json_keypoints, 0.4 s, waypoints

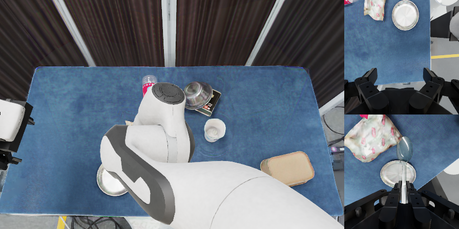R 346 126 153, -25 30 -92, -75 -66 -1, 8. L 325 366 330, 2 3 -100, -100 2 -2, 85. Camera 207 -3 886, 37 4 -93, 11 -99 0
{"right": {"points": [376.0, 90.2, 263.8, 356.5, 135.0, 153.3, 335.2, 116.4, 153.1]}, "left": {"points": [321.6, 362.7, 450.0, 272.1, 366.8, 328.8, 377.0, 364.9, 331.3]}}

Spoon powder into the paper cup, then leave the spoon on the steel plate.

{"right": {"points": [316.5, 189.6, 209.5, 318.4, 209.5, 90.4, 297.1, 191.1, 90.3]}, "left": {"points": [321.7, 362.8, 450.0, 272.1, 367.0, 328.9, 377.0, 365.0, 331.3]}}
